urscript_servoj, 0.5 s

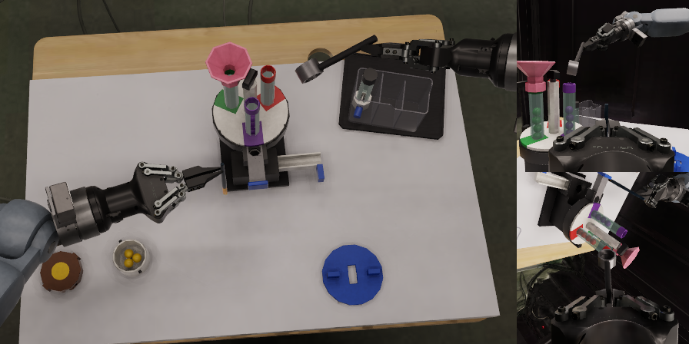R joints 4 36 -37 73 -77 46 30, 633 -144 300, 36 85 -37, -43 51 74, 9. L joints 17 -35 44 -78 -64 -24 47, 505 84 179, 28 -95 -10, -96 -29 1, 5. Camera 175 44 1147, 32 -2 -95, -7 -100 0
servoj([0.0668, 0.6324, -0.6390, 1.2670, -1.3515, 0.8057, 0.5209]) # right
rq_move(232) # right
servoj([0.2896, -0.6099, 0.7609, -1.3587, -1.1119, -0.4158, 0.8257]) # left
rq_move(244) # left

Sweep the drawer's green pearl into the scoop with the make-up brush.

servoj([0.3099, 0.6855, -0.9308, 1.0458, -1.7951, 0.6994, 0.9846]) # right
rq_move(255) # right
rq_move(255) # left
